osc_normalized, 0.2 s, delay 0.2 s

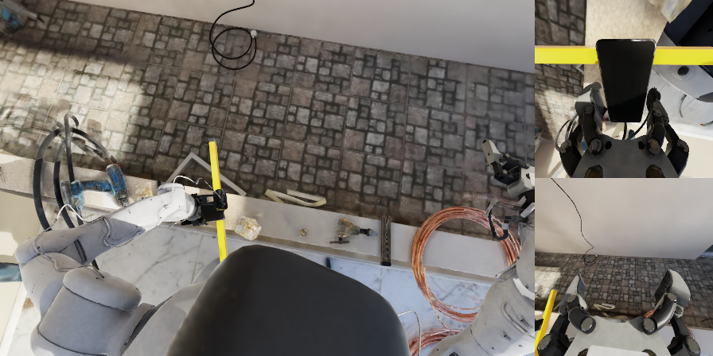R 559 -338 649, 93 28 -24, 29 -96 -2, 120. L 246 304 78, 9 -15 -98, -86 -52 0, 73. Camera 178 25 1214, 23 9 -97, 37 -93 0

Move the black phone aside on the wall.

[0.000, 0.000, 0.000, 0.000, 0.000, 0.000, -1.00, -0.034, 0.091, -0.003, -0.007, 0.003, -0.123, 0.47]
